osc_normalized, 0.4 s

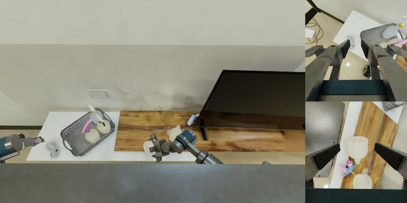R 359 6 117, 29 31 -90, 89 27 38, 92. L 335 617 272, 43 26 -87, 51 -86 -1, 34. Base. Camera 53 0 1041, 59 0 -81, 0 -100 0

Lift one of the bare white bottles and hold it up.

[0.098, 0.055, -0.276, 0.067, 0.028, 0.046, -1.00, 0.000, 0.000, 0.000, 0.000, 0.000, 0.000, 0.24, 0.000, 0.000, 0.000]
